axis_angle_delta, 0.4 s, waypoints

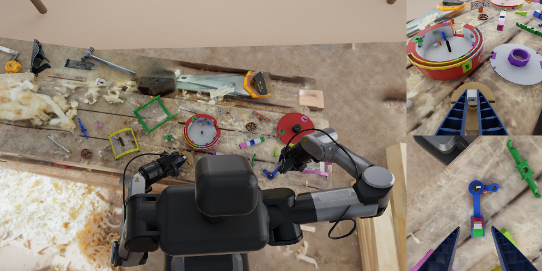R 210 -364 64, -15 18 -97, 78 63 -1, 49. L 266 101 48, 46 -74 -49, -85 -53 0, 13. Camera -14 33 1271, 30 -2 -95, -5 -100 1

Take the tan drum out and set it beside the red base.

right position: 0.0 0.0 0.0; rotation: 0.18 -0.47 0.87 0.1; gripper: 4.9
left position: -0.2 0.0 -0.6; rotation: 0.49 0.73 -0.47 0.5; gripper: 0.0
